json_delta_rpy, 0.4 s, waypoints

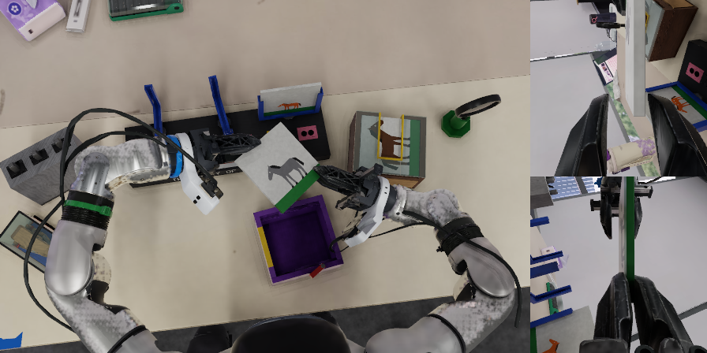R 294 -89 173, 37 87 32, 2 -35 94, 5. L 334 10 211, 14 -93 -34, -3 34 -94, 28. Camera 70 17 958, 28 -3 -96, -11 -99 0

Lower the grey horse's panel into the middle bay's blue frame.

{"right": {"position": {"x": -0.1, "y": 0.0, "z": 0.0}, "rotation": {"roll": 0.0, "pitch": 0.0, "yaw": -0.1}, "grip": 0.00}, "left": {"position": {"x": 3.1, "y": -17.7, "z": -8.7}, "rotation": {"roll": 0.8, "pitch": -0.4, "yaw": 0.0}, "grip": 0.36}}
